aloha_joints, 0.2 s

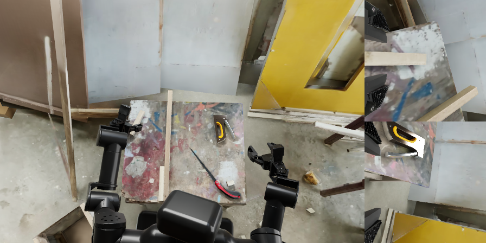R joints 8 -13 -17 -117 2 48 35, 483 -335 135, 79 22 -57, 26 -97 -1, 82. L joints -25 22 -5 -82 -6 62 -35, 567 330 62, 53 -17 -83, -31 -95 0, 53. Camera 78 28 1379, 37 2 -93, 8 -100 1
[-0.428, 0.378, -0.090, -1.438, -0.108, 1.087, -0.617, 0.64, 0.137, -0.220, -0.295, -2.049, 0.041, 0.844, 0.609, 1.00]

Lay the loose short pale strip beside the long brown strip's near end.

[-0.490, 0.363, -0.125, -1.340, -0.117, 1.073, -0.610, 0.63, 0.137, -0.220, -0.295, -2.049, 0.041, 0.844, 0.609, 1.00]
